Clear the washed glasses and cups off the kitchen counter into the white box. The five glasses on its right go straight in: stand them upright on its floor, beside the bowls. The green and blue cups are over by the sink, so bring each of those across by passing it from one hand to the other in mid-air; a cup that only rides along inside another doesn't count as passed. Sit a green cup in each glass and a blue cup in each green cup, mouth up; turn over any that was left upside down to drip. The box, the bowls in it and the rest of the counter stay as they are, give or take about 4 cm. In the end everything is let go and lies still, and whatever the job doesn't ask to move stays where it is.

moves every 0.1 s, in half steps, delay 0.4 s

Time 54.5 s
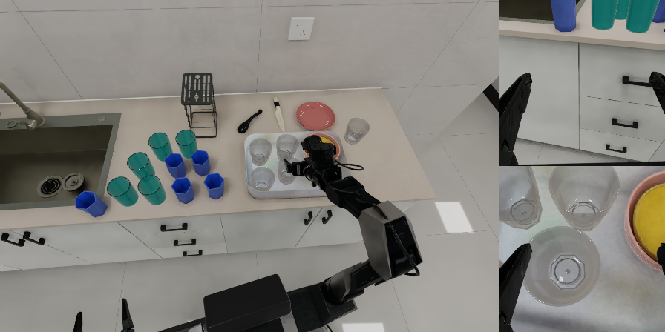C559 R553685372481558579597500523105 L410695259471502596596499529106

R572506537500516500500
R552508527500512500500
R552506529500512500500
R561504533500512500500
R574506539500516500500
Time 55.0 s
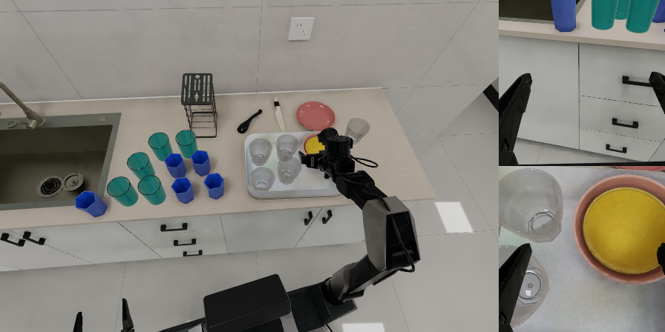C559 R567685379490558581599500513105 L410695259471502596596499529106

R552506529498512499500
R550508528498512499500
R559506533500512500500
R574508537500516500500
R552508527498512499500
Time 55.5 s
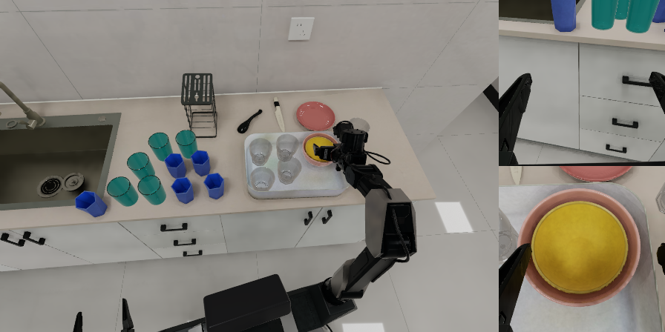C559 R581686386498558582600500502105 L410695259471502596596499529106

R551508526498510499500
R560508531498512499500
R571508534498516499500
R552510527498512499500
R544508522500508500500
